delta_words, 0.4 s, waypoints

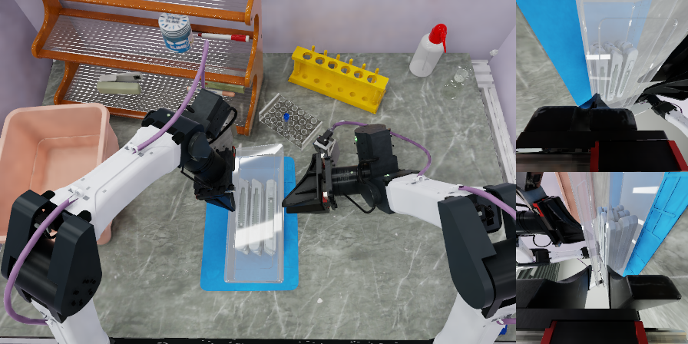R 43 757 286, -96 29 2, 29 96 -2, 29. L -75 761 285, 35 94 0, 94 -35 -3, 0. Camera 845, -3 91 42, 100 3 0

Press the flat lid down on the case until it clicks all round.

R right 13 up 17 near 5 tipright 14 close 21 L down 16 near 4 tipleft 1
